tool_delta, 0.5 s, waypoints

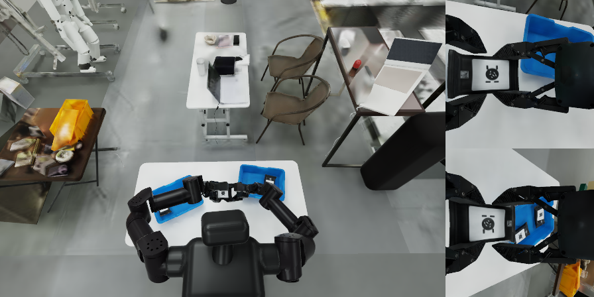R -17 1393 554, -77 63 12, -2 -21 98, 58. L -50 1381 554, 35 91 20, 2 21 -98, 73. Camera 1574, -2 84 54, 100 2 0

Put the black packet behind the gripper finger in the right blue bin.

R493503466496499505484 L476501475500498497517
